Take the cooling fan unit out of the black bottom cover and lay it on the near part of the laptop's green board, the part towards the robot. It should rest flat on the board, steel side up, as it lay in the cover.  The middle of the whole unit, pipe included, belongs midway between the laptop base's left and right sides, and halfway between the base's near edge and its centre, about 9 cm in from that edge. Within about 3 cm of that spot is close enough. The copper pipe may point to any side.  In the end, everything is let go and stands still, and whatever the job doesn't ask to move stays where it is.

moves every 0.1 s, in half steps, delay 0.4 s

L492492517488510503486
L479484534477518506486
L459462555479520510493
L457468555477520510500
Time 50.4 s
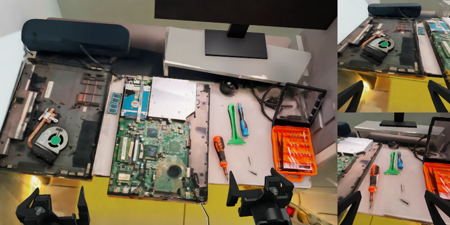C563 R566692306493537593600497509099e587691187 L453698294494540591600501506100e449691176

L460480549475518508500
L458486549475518508500
L458488551475520508500
L458494549473520510500
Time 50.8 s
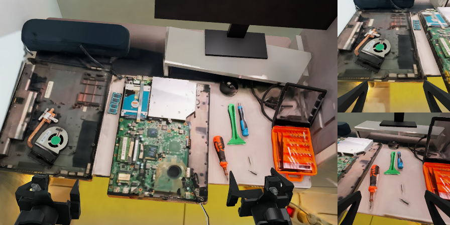C563 R566692306493537593600497509099e587691187 L451694301507557582599503489085e439688187

L458500551471518510500
L462506551471518508500
L469508533482508504500
L474518526484506505500
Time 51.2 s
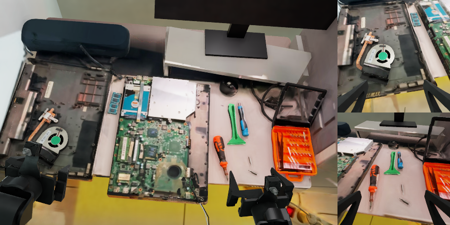C563 R566692306493537593600497509099e587691187 L445691310517571568596503472085e428681203

L482530519480512504500
L480524528480510504500
L478508520490504503500
L485516511494500503500e479476514
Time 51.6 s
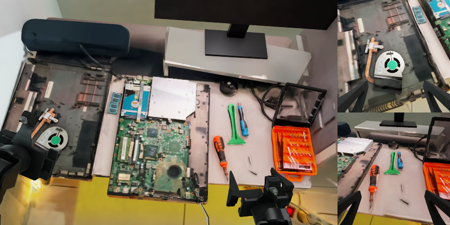C563 R566692306493537593600497509099e587691187 L442691317522581555592502461085e421673217

L492522505e481482506
L488524505
L489512509
L491512509
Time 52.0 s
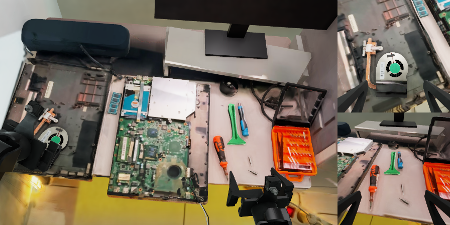C563 R566692306493537593600497509099e587691187 L441694322524585547589500455085e420668223

L493516509498500502500
L493514507
L492508505
L494504501
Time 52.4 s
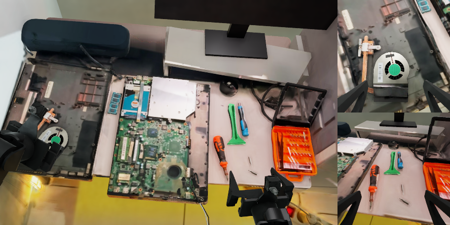C563 R566692306493537593600497509099e587691187 L441697323523586546589500455085e418667224

L494502501
L494502501
L494500501
L496500502
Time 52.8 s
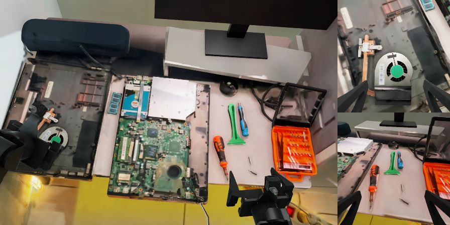C563 R566692306493537593600497509099e587691187 L441699324524586545589499455085e418666225

hold
hold
hold
hold
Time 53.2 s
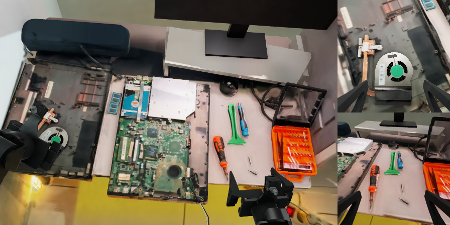C563 R566692306493537593600497509099e587691187 L440699324523586545589500455085e418666225

L501512506500498500500
L503524512498496502500
L505532512
L517532515
L515528511
L511526509
L509518507
L510512503
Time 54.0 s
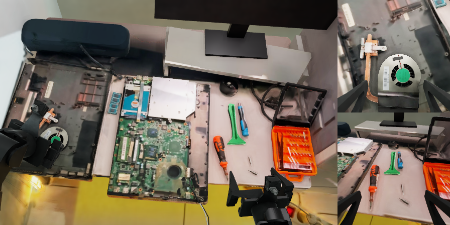C563 R566692306493537593600497509099e587691187 L440704327520587545590501457085e419666227

L508504501500502498478
L508502501500502498478
L506500501500500498488
L506500501500500498490
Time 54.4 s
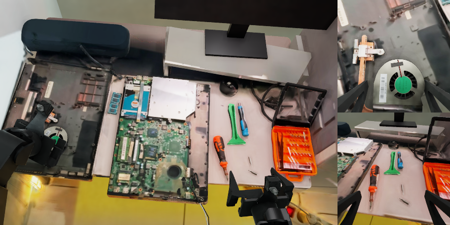C563 R566692306493537593600497509099e587691187 L441707328521587545590501457085e420665229

L506502501500500498490
L506502501500500498490
L506500501
L504498500
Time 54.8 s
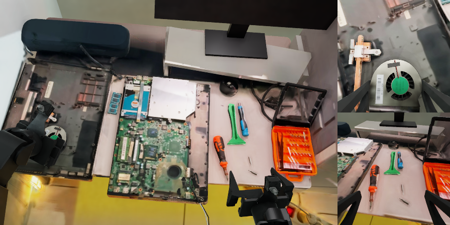C563 R566692306493537593600497509099e587691187 L441707328521587545590500457074e421665229

L504484500
L502470500
L502448500
L501426506
L497440510508500501490
L493462511508500501490
L492484503
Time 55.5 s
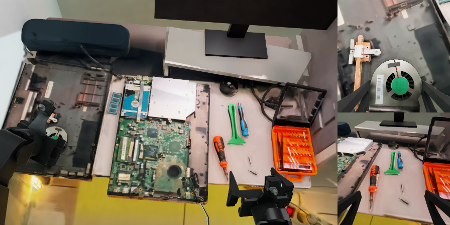C563 R566692306493537593600497509099e587691187 L442705327521588542590499456074e421665229

L492490501
L492490501
L492490501
L496490502
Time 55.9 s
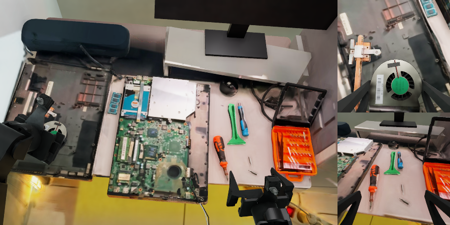C563 R566692306493537593600497509099e587691187 L443699328522587543590500456074e421665230

L496494502
L496496500
L494498499
L496498500
L496500500
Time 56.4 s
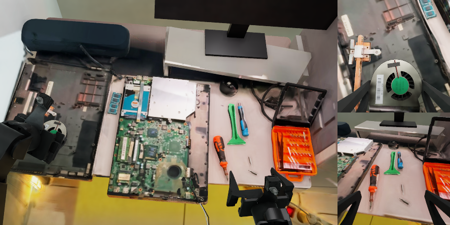C563 R566692306493537593600497509099e587691187 L443698328522587544590500456074e421665230

hold
hold
L529496492
L558492485
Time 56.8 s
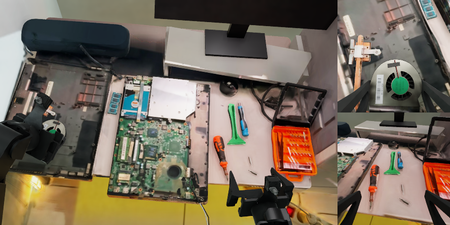C563 R566692306493537593600497509099e587691187 L442698328522587544590500456074e420665229

L559494487
L576506482500506498490
L574506478
L588504475
L572506482e520514498
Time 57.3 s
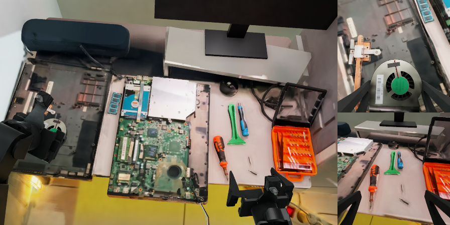C563 R566692306493537593600497509099e587691187 L447694327521586546590500457074e422667229

L570504482e516510499
L570502478
L582502475
L574506480
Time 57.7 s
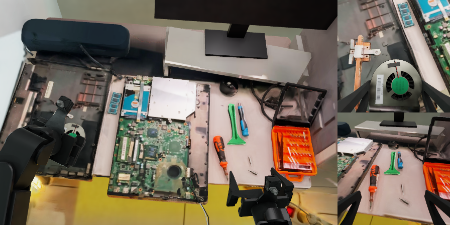C563 R566692306493537593600497509099e587691187 L460694324522586545590500457074e428671228

L576506478
L572506478e526510502
L587506473e530512503
L576506476498508500490
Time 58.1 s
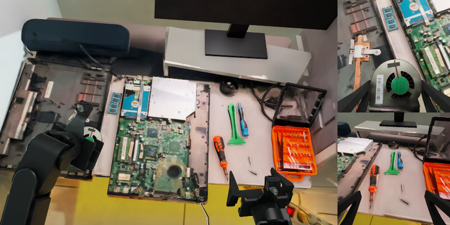C563 R566692306493537593600497509099e587691187 L471693321522586545590500457074e431672228

L572504478
L572508478
L591510472
L576508474e530508505
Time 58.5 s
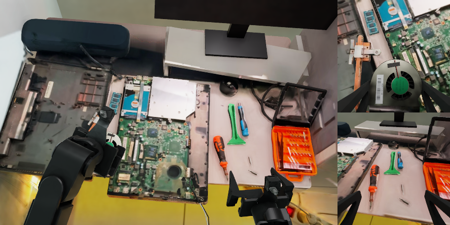C563 R566692306493537593600497509099e587691187 L482692318522587545590500456074e437674229

L570508476e524504506
L568510478
L574508478
L591512474
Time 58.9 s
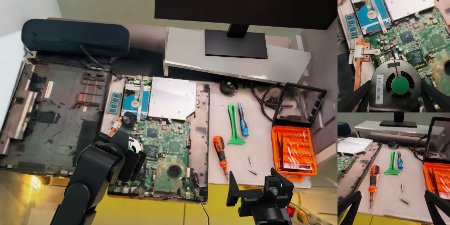C563 R566692306493537593600497509099e587691187 L495693315522587545590499457074e443676230

L589522471
L564536475e528506498
L542544481e510502499
L519544488
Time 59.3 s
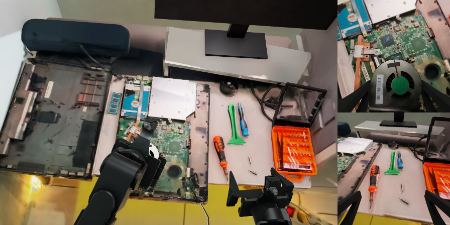C563 R566692306493537593600497509099e587691187 L505693313521587545590501457074e449677231

L505540492
L503534490
L503532488
L503524490498500502514
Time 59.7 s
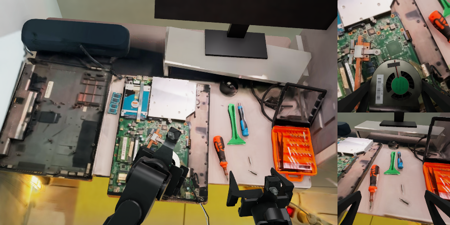C563 R566692306493537593600497509099e587691187 L514697310523586546590500456074e454678231

L501518490498500502513e494498501
L503516490498500504510e494498501
L501514492
L503510494
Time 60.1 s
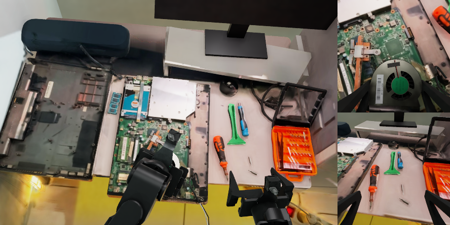C563 R566692306493537593600497509099e587691187 L514700310523586546590500456076e453679230

L504508496
L503498492
L499490490
L496470482
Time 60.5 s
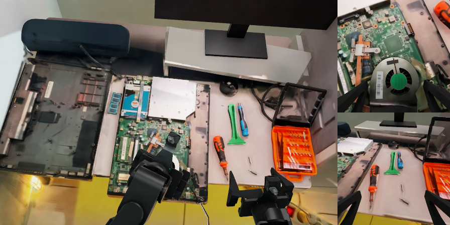C563 R566692306493537593600497509099e587691187 L514701309522586545590500457085e453678230

L490454477
L484436471513502493500e465500489
L481430464521500490500e456502476
L483436458521502490515
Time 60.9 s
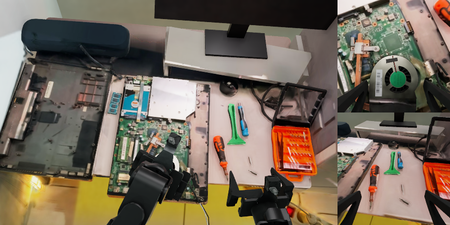C563 R566692306493537593600497509099e587691187 L514700308521587544590500456085e451678230

L493442461521504488515
L500464476515502491509
L495488490
L496500498
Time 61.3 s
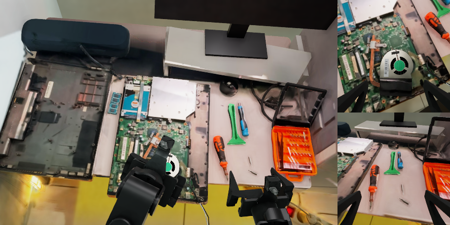C563 R566692306493537593600497509099e587691187 L510687302525581553590500457091e446678228

L496502498
L496504498
L494504499
L496504498
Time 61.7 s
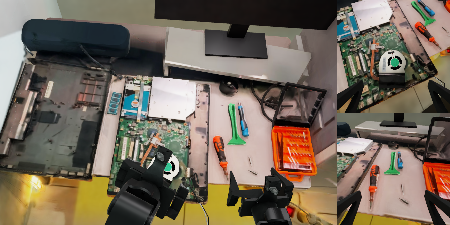C563 R566692306493537593600497509099e587691187 L511683299529577557590500456100e444680224

hold
hold
hold
hold
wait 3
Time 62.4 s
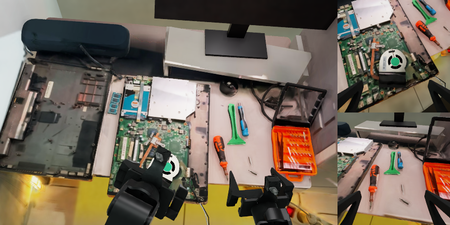C563 R566692306493537593600497509099e587691187 L510683299528577557590500456100e444680224

hold
hold
hold
hold
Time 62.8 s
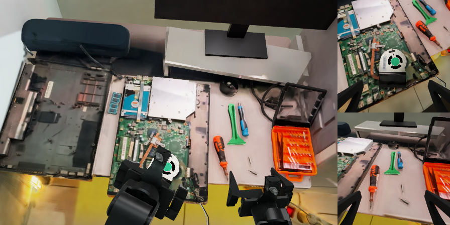C563 R566692306493537593600497509099e587691187 L510683299528577557590500456100e444680224

hold
hold
hold
hold
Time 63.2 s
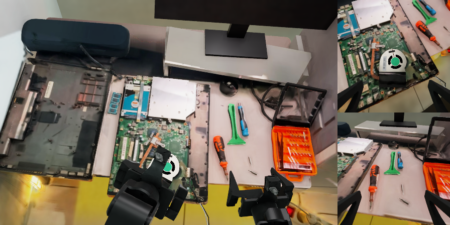C563 R566692306493537593600497509099e587691187 L510683299528577557590500456100e444680224

done
